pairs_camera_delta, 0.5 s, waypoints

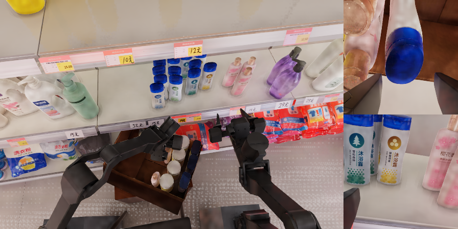R 210 -1 718, -13 -78 61, 97 -21 -7, 81. L -42 107 907, 7 4 100, -98 -16 7, 38. Camera 781, 1 -45 -89

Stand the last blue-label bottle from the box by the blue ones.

R: position x=+0 y=+0 z=+0 rotation rx=+0.0 ry=+0.0 rz=+0.0 grip=+2 | L: position x=-1 y=+12 z=+25 rotation rx=-0.3 ry=+0.1 rz=+0.0 grip=-1
